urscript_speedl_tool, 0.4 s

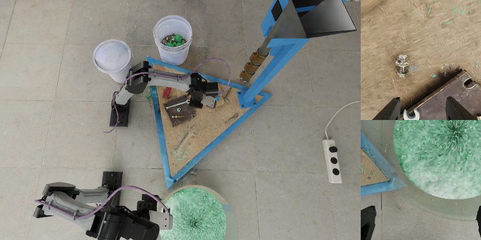R -84 815 -137, 45 89 0, -1 1 -100, 90. L 98 1027 381, 13 99 0, -27 3 -96, 38. Camera 1111, 0 96 27, 100 0 0

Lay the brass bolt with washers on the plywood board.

speedl(in_tool([0.000, 0.000, 0.000, 0.00, 0.00, 0.00]), a=5) # right
rq_move(0) # right
speedl(in_tool([-0.133, 0.139, -0.012, -0.06, -0.07, -0.65]), a=5) # left
rq_move(163) # left
